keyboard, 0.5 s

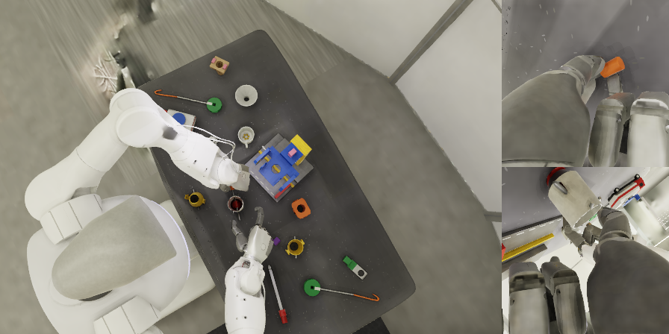R -21 1227 15, -34 71 62, -88 0 -48, 76, tips -58 -54 199, -56 -142 198, -23 -77 97, -4 -81 91, 15 -88 82. L -72 1281 123, -33 94 -8, 91 34 22, 14, tips -41 85 194, -40 107 193, -21 75 100, -1 76 94, 18 83 84. Camera 1322, 0 99 16, 100 0 0

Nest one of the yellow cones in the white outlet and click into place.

R> d20 f1 s13 k2 l1 z9 thumb -1 2 0 index -1 -3 0 L> x1
